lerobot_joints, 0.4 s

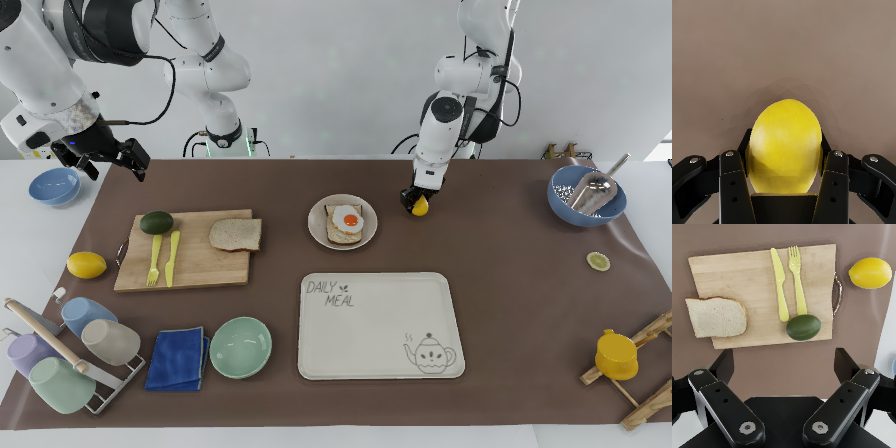R joints 3 3 -9 -89 -2 84 -3, 532 -467 333, -13 -3 -99, -3 -100 4, 88. L joints -14 -11 -20 -150 -7 140 -54, 366 204 30, -2 -1 -100, 49 -87 0, 53. Camera 1065 -56 889, -59 2 -80, 2 100 1
{"right_j1.pos": 2.8, "right_j2.pos": 2.7, "right_j3.pos": -9.1, "right_j4.pos": -88.9, "right_j5.pos": -2.4, "right_j6.pos": 84.0, "right_j7.pos": -3.2, "right_grip.pos": 100, "left_j1.pos": -13.7, "left_j2.pos": -10.6, "left_j3.pos": -20.4, "left_j4.pos": -150.2, "left_j5.pos": -6.9, "left_j6.pos": 139.9, "left_j7.pos": -54.2, "left_grip.pos": 61}

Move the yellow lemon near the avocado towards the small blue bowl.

{"right_j1.pos": 2.8, "right_j2.pos": 2.7, "right_j3.pos": -9.1, "right_j4.pos": -88.9, "right_j5.pos": -2.4, "right_j6.pos": 84.0, "right_j7.pos": -3.2, "right_grip.pos": 100, "left_j1.pos": -13.5, "left_j2.pos": -10.4, "left_j3.pos": -20.9, "left_j4.pos": -152.0, "left_j5.pos": -5.6, "left_j6.pos": 143.1, "left_j7.pos": -55.9, "left_grip.pos": 15}
